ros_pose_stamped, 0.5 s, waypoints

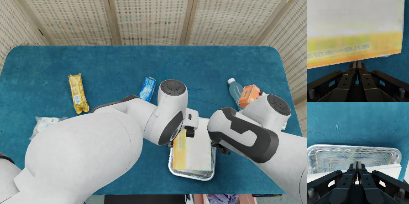R 383 -249 80, -14 23 -96, -99 3 15, 1. L 389 -74 69, -24 -7 -97, -97 10 23, 1. Camera 225 -7 880, 37 1 -93, 5 -100 1
right_pose: {position: {x: 0.3827, y: -0.2486, z: 0.0797}, orientation: {x: -0.685, y: 0.716, z: 0.132, w: 0.027}}
right_gripper: {position: 0.0015}
left_pose: {position: {x: 0.3892, y: -0.0741, z: 0.0688}, orientation: {x: 0.669, y: -0.732, z: -0.057, w: 0.113}}
left_gripper: {position: 0.0014}

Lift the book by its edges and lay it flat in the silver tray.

right_pose: {position: {x: 0.3785, y: -0.2477, z: 0.0632}, orientation: {x: -0.689, y: 0.710, z: 0.147, w: 0.017}}
right_gripper: {position: 0.0000}
left_pose: {position: {x: 0.3986, y: -0.1056, z: 0.0622}, orientation: {x: 0.664, y: -0.739, z: -0.049, w: 0.102}}
left_gripper: {position: 0.0000}
